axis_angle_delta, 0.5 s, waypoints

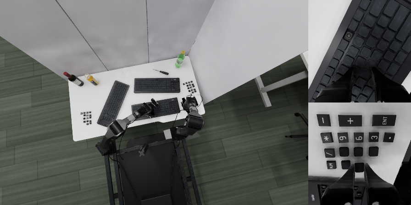R 200 -407 27, -4 0 -100, -99 -11 4, 15. L 241 -104 26, 8 -13 -99, -86 -50 0, 31. Camera 49 -102 1230, 20 -4 -98, -19 -98 0

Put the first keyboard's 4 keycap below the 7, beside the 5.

right position: 0.0 0.0 -0.8; rotation: -0.60 -0.80 -0.03 0.4; gripper: 1.1
left position: -0.3 0.0 -1.3; rotation: 0.42 0.48 -0.77 0.5; gripper: 3.1
